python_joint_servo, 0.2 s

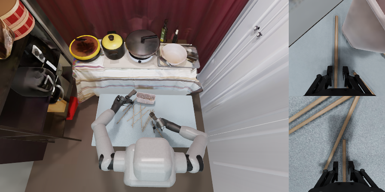R joints 37 33 -82 -95 105 52 -59, 279 -91 35, 4 3 -100, 55 -84 -1, 18. L joints -54 26 87 -47 -57 30 -18, 552 165 36, 33 -30 -90, -66 -75 1, 19. Camera 55 46 1390, 38 -1 -92, 2 -100 2
right.servo_j([0.652, 0.570, -1.439, -1.662, 1.836, 0.910, -1.022])
right.gripper.move(0.018)
left.servo_j([-0.949, 0.459, 1.517, -0.826, -0.993, 0.526, -0.306])
left.gripper.move(0.019)

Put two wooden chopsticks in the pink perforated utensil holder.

right.servo_j([0.678, 0.566, -1.477, -1.641, 1.829, 0.893, -0.995])
left.servo_j([-0.945, 0.442, 1.521, -0.794, -0.987, 0.511, -0.316])
left.gripper.move(0.018)
